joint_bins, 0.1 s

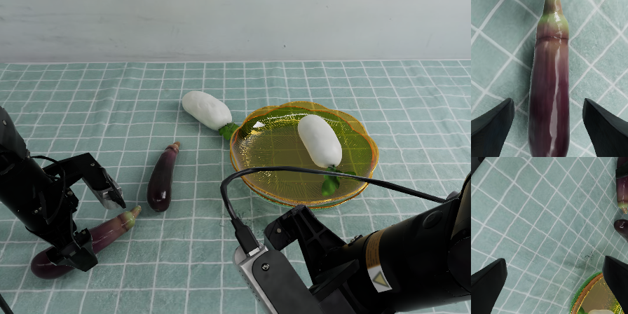R joints 58 79 -51 0 37 -72, 171 -15 144, 24 39 -89, 71 55 43, 101. L joints 6 104 -57 -18 49 69, 308 278 28, -1 -19 -98, -78 -62 13, 73. Camera 1 46 521, 70 0 -71, 0 -100 -1

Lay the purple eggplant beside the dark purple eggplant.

128 128 128 128 128 128 255 128 129 127 129 128 128 77
